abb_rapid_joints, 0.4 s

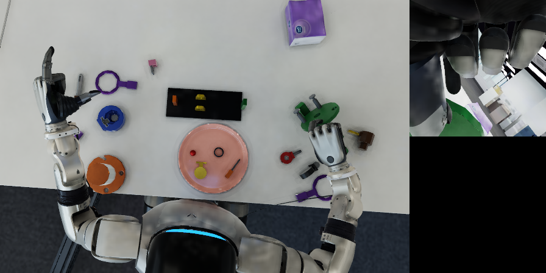R joints 16 -57 -8 4 -89 -13 -39, 292 -288 113, 71 -27 -65, -60 -71 -36, 21, tips -11 -80 124, -12 -114 123, -1 -82 78, 13 -84 73, 29 -88 66. L joints 10 37 28 -25 -1 15 1, 305 279 270, 79 -61 4, 48 66 57, 86, tips 8 31 132, 5 148 130, 20 80 82, 32 82 74, 44 86 63. Camera 132 -11 899, 12 2 -99, 13 -99 0
T_ROB_R: MoveAbsJ [15.9,-57.4,-7.5,4.4,-89.4,-13.2,-38.8], vmax, fine, tool0;
T_ROB_R: g_MoveTo 21.3;
T_ROB_R: Set_thumb [-11.1,-80.4,123.6];
T_ROB_R: Set_index [-12.3,-113.9,123.1];
T_ROB_R: Set_middle [-1.3,-82.3,77.8];
T_ROB_R: Set_ring [13.1,-84.4,73.4];
T_ROB_R: Set_little [28.5,-88.4,66.3];
T_ROB_L: MoveAbsJ [10.2,37.3,27.7,-24.8,-1.1,14.6,0.8], vmax, fine, tool0;
T_ROB_L: g_MoveTo 86.0;
T_ROB_L: Set_thumb [7.5,31.1,132.0];
T_ROB_L: Set_index [5.3,147.6,130.1];
T_ROB_L: Set_middle [19.5,80.1,82.5];
T_ROB_L: Set_ring [32.1,82.4,74.2];
T_ROB_L: Set_little [44.3,85.8,63.2];

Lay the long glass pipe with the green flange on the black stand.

T_ROB_R: MoveAbsJ [14.5,-57.0,-6.8,5.9,-90.0,-13.1,-39.3], vmax, fine, tool0;
T_ROB_R: g_MoveTo 19.7;
T_ROB_R: Set_index [-12.3,-114.0,123.1];
